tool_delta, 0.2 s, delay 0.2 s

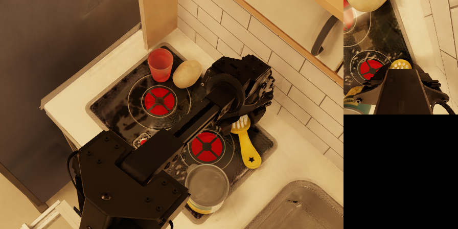R 107 696 298, 0 100 0, 93 0 37, 39. Camera 728, 0 91 40, 100 0 0

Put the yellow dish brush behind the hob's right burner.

R500500507501500501461
